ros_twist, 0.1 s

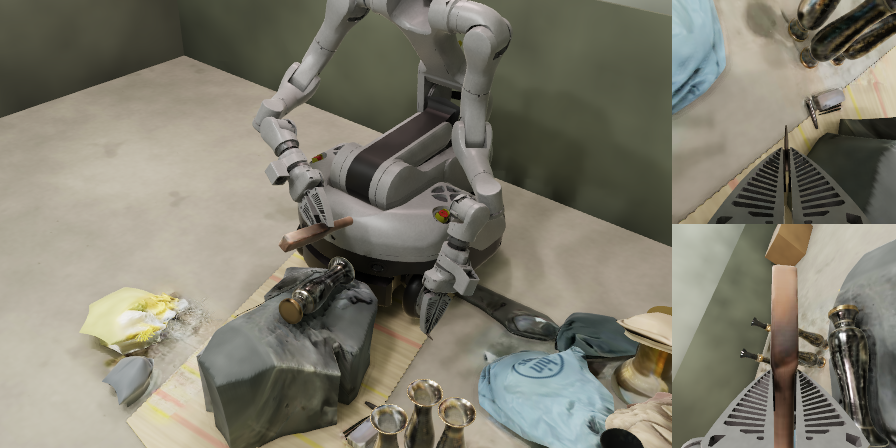R 512 120 463, 36 85 -39, 24 -49 -84, 27. L 395 373 193, 39 -5 -92, 86 -34 38, 5. Camera 1588 1107 1470, -62 -55 -56, -66 75 0

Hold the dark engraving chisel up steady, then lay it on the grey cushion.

right_twist: {linear: {x: -0.003, y: -0.006, z: -0.016}, angular: {x: -0.20, y: -0.12, z: 0.01}}
right_gripper: {position: 0.000}
left_twist: {linear: {x: 0.019, y: -0.008, z: 0.047}, angular: {x: 0.00, y: -0.15, z: 0.05}}
left_gripper: {position: 0.002}
